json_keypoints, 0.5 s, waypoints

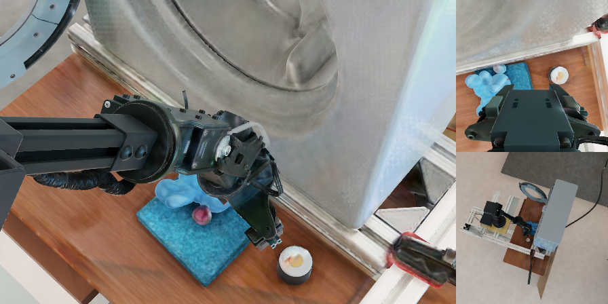R 236 7 73, 26 -7 -96, -21 -98 1, 46. Camera 23 -163 616, 39 35 -85, 67 -74 0
{"arm": {"points": [205.8, 15.5, 188.2, 243.5, 39.7, 72.1, 229.4, -25.0, 72.9]}}

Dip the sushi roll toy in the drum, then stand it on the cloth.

{"arm": {"points": [194.4, -32.5, 173.7, 229.9, -5.6, 57.3, 218.5, -72.1, 58.0]}}
